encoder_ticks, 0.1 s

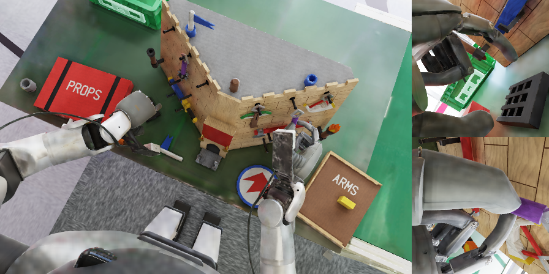R joints -5 2 22 -96 36 -24 23, 462 -159 241, 64 74 -20, 74 -67 -10, 11, tips 97 104 120, 78 139 116, 44 105 59, 26 112 67, 5 111 69. L joints -23 35 -54 -94 -75 -30 16, 399 254 41, 29 41 -86, -81 59 1, 62, tips 47 -86 137, 37 -184 129, 12 -108 69, -7 -113 76, -29 -111 74. Camera 183 -33 974, 22 9 -97, 36 -93 0
1988,2075,2295,959,2457,1780,2311,11,97,104,120,78,139,116,44,105,59,26,112,67,5,111,69,1789,2445,1429,982,1200,1711,2234,62,47,-86,137,37,-184,129,12,-108,69,-7,-113,76,-29,-111,74

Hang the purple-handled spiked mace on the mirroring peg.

1969,2098,2274,993,2464,1795,2279,0,97,104,120,78,139,116,44,105,59,26,112,67,5,111,69,1789,2445,1429,982,1200,1711,2234,66,47,-86,137,37,-184,129,12,-108,69,-7,-113,76,-29,-111,74
